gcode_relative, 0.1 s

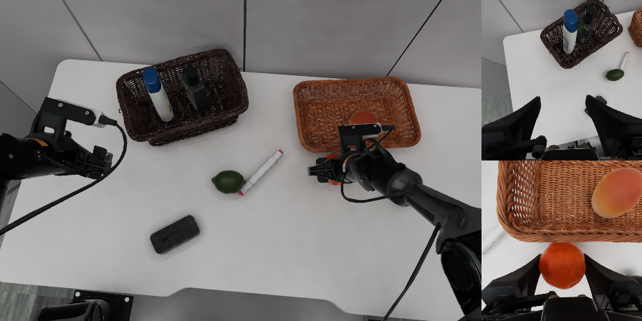R 372 -180 49, 33 5 -94, 17 -98 1, 69. L 290 329 236, 42 -8 -90, -18 -98 0, 81. Camera 69 21 855, 35 3 -94, 9 -100 0

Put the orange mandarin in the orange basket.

T1 G91 G1 X-1.7 Y-0.3 Z6.7 A-0.2 B0.2 C0.6 S28.3
T2 G91 G1 X0.0 Y0.0 Z0.0 A0.0 B0.0 C0.0 S80.8
